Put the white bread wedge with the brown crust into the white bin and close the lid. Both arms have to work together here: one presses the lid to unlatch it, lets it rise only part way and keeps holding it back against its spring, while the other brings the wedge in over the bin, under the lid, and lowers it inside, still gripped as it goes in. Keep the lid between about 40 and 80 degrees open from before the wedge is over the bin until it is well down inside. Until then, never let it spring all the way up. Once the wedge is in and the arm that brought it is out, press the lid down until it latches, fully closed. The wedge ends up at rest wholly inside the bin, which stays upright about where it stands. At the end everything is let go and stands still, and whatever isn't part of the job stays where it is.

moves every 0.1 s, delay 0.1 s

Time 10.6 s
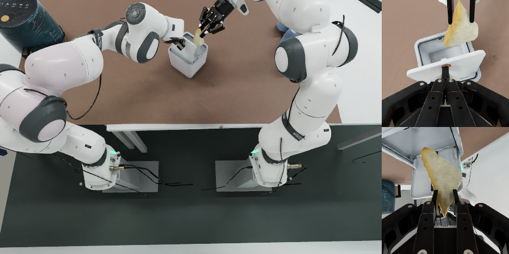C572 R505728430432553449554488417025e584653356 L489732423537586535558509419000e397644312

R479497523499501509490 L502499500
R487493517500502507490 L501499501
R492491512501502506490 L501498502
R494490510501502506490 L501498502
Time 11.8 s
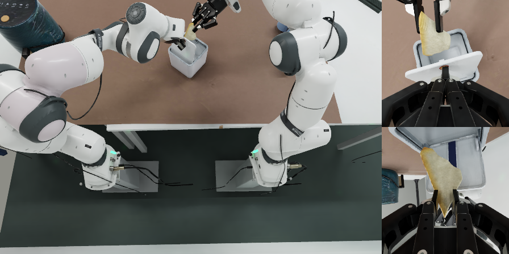C572 R498728437428545448555491417024e583659364 L489732423537586535557509418000e397644312

hold
hold
hold
hold
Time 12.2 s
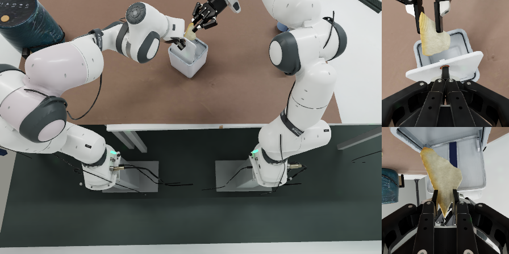C572 R498728437428545448555492417024e583659365 L489732423537586535557509419000e397644312

hold
R500500499500501500478
R500500499500501500478
R500500499500500500478
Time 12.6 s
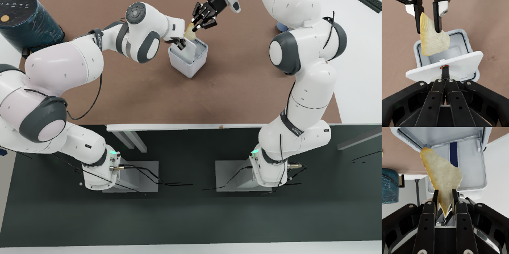C572 R498728437428545448555492417023e583659365 L489732423537586535557509419000e397644312

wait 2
R500505497500499499490
R500510497501499497490
R499521495503497494490
R498531493504496490490
R497539491507494486490
R495543490508493484490
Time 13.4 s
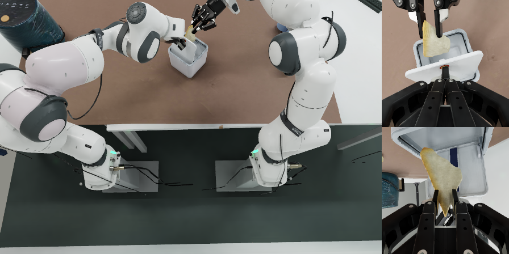C572 R498733436430550448555492417023e582659365 L489732423537586535557508419000e397644312

R494544490510493482490
R495543490511494481490
R496541490511495480490
R498538490511497480490
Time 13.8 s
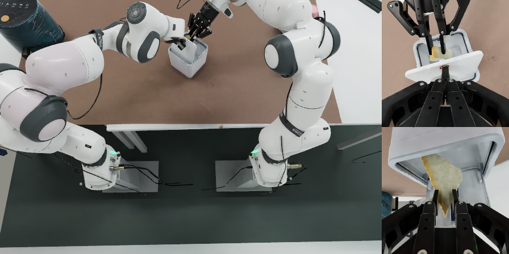C572 R495745434442565450560492420023e578659364 L489732423537586535557508419000e397644312

R500534490510498480490
R502530489510498480490
R504526489510498481490
R504523489511499482490
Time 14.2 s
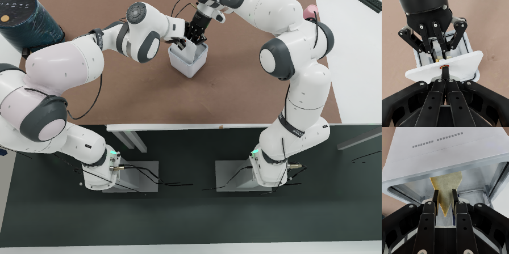C572 R492756432456578456561490421023e574659362 L489732423537586535557508419000e397644312

R505519491510500484490
R506515491508500486490
R508509493505500489490
R509504496504501492490
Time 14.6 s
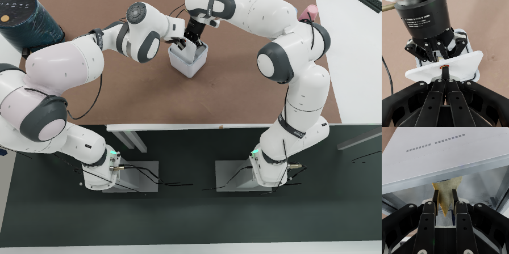C572 R491762430466586463561490422022e572658360 L489732423537586535557508419000e397644312

R510501498503501494523
R510500499502501495523
R509499498502501495523
R509499498502501495515
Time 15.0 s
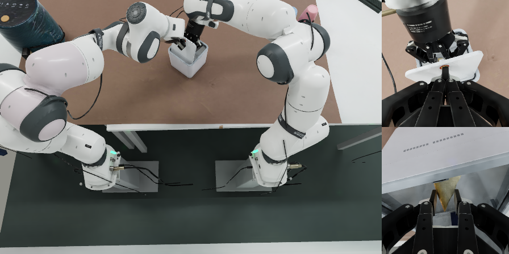C572 R491763430468588464561490421036e571658359 L489732423537586535557508419000e397644312

R507499498501501496500
R505499498
R503500499
R502501500
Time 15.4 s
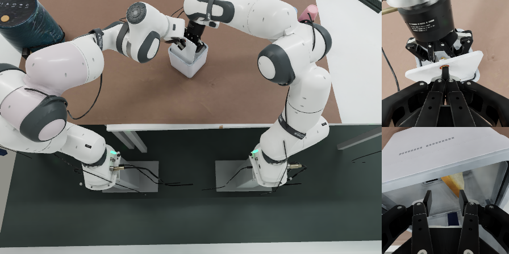C572 R493762429471589465560488421045e572657358 L489732423537586535557508419000e397644312

R501502501
R500502501
R499501501
R499501501
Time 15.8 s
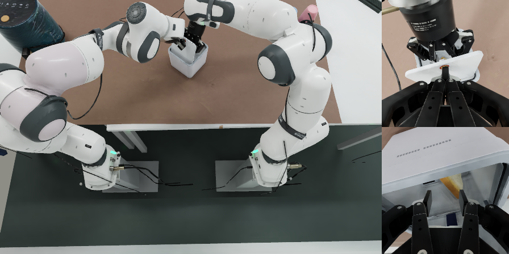C572 R494763429472589465560488421045e572657358 L489732423537586535557508419000e397644312

R499501501
R499501501
R499501501
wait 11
R499499501
R499499501
R499499501
R499499501
hold
hold
hold
hold
hold
R501492501
R503485503
R509470505
R515457506
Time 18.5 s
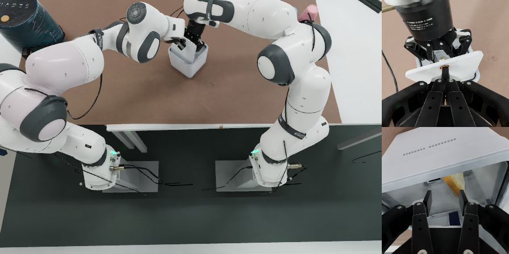C572 R493761430471589465560489421045e572657358 L489732423537586535557509418000e397644312

R526445504
R535438499
R548441487
R558446475501500499500
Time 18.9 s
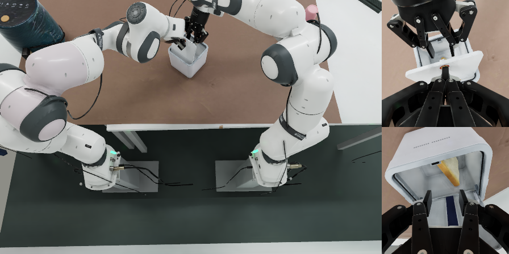C572 R498747433471589465561489421045e575655355 L489732423537586535557509418000e397644312

R566460463
R571472452
R570484447501499499540 L505502506
R565491445501500500540 L511503513
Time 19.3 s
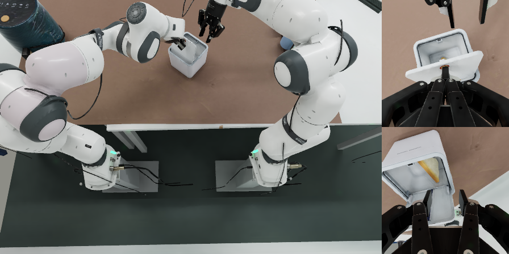C572 R515734428471589465560489421045e581648344 L489732423537586535557509418000e397644313

R552496452501500500540 L520511524
R540499459501500500530 L529519533
R525500470500499500517 L532529537
R515501478500499500505 L532536537
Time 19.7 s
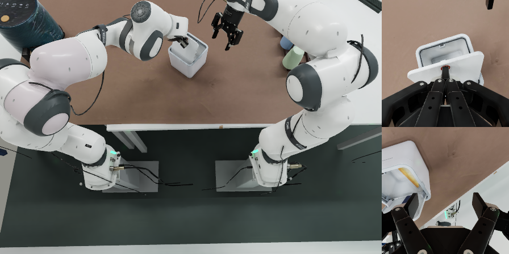C572 R529732418472589466560489421085e586644331 L493733428536586537557511419000e399644318

R509501485 L528537531
R508501488 L523535525
R507501489 L518530518
R507500489 L513526514
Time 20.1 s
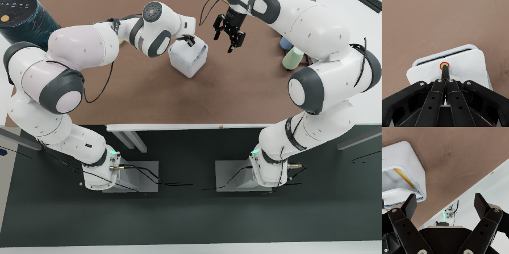C572 R530733416472589465560488421087e587643329 L499744436537586536557510418000e404647332

R507500490 L509522511
R505498492 L507519509
R503498495 L505519507
R501498498 L503520506
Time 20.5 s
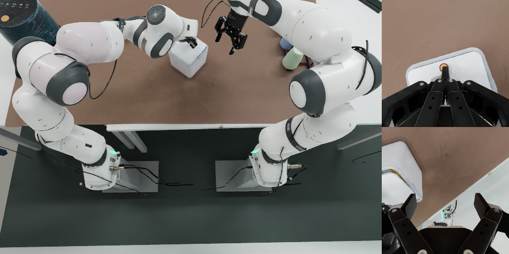C572 R532733414472589465561488421087e587643327 L502749438537586536557509418000e406649337

L503522505
R499501501 L502525504
R498502502 L502522503
R498501502 L501519502
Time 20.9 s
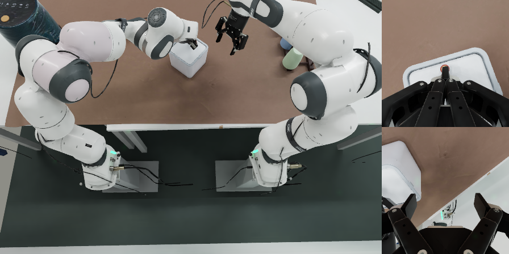C572 R533732413472590466561489421087e588643325 L502752439538585537557510418000e406650340

R498501502 L500512500
R498501502 L499505500
R498501502 L498489499
R498501502 L497473497
R498501502 L492454493
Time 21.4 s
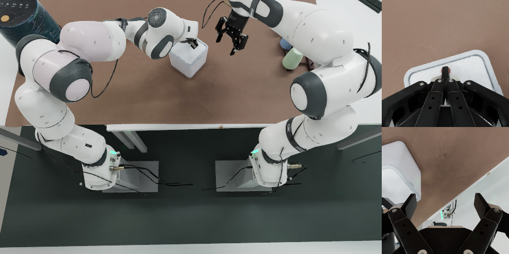C572 R533732413472590466561489421087e588643325 L503751440538585537557510419000e406650339

R498501502 L487439488
R498501502 L482436482498500501540
R498500503 L478440478498500501540
R499500503 L479455478498501501540
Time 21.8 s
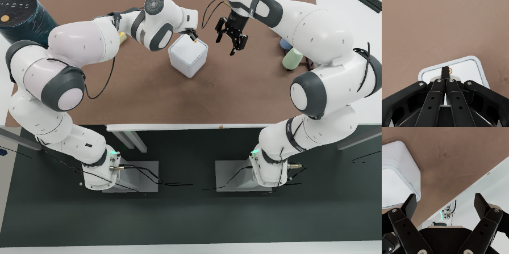C572 R533733413472590465561488421087e588643326 L501735439537585537558510419008e404647331

R499499503 L482470480498501500540
R499499502 L486487484497501500540
R499499502 L490498488497501500540
L492504491497501500534
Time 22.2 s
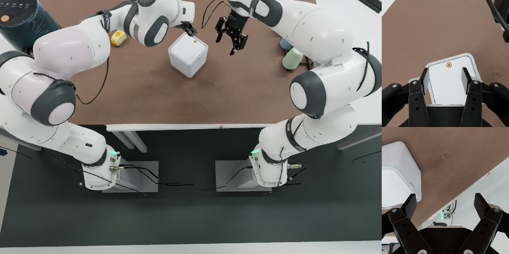C572 R532733413472589465561488421087e588643326 L498724435537585538558511419059e401645322

L493504492497501500521
L493503492497501500508
L494503492
L494502493
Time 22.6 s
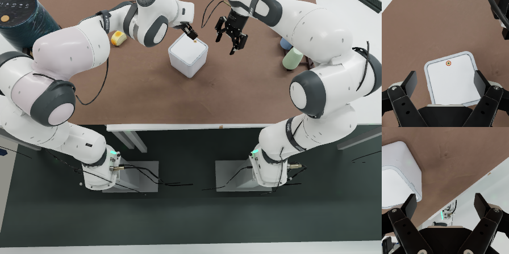C572 R532733414472590465561489421087e587643326 L497725435537586537558510419087e400645322

L495500494
L497499496
L498498498
hold
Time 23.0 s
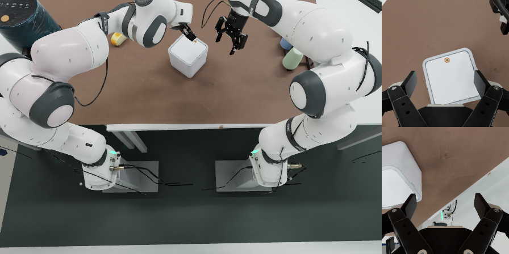C572 R532733414472590465561489421087e587643326 L496725433537586535558508419087e400645321

hold
hold
hold
hold
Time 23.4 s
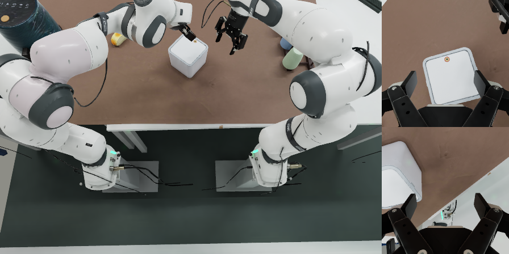C572 R532733414472590465561489421087e587643326 L496725433537586535558509419087e400644320

hold
hold
hold
hold
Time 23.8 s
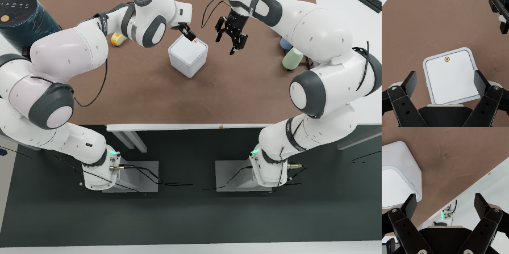C572 R532733414472589465561489421087e587643326 L496725433537586535558509419087e400644320

hold
hold
hold
hold
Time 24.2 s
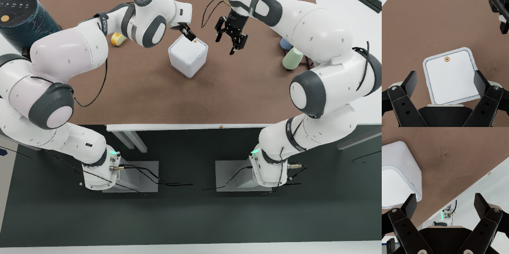C572 R532733414472589465561489421087e587643326 L496725433537586535558509419087e400644320

hold
hold
hold
hold
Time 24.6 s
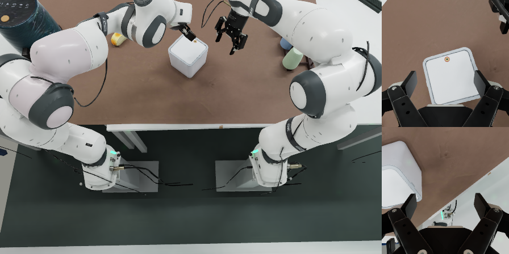C572 R532733414472589465561489421087e587643326 L496725433537586535558509419087e400644320

done
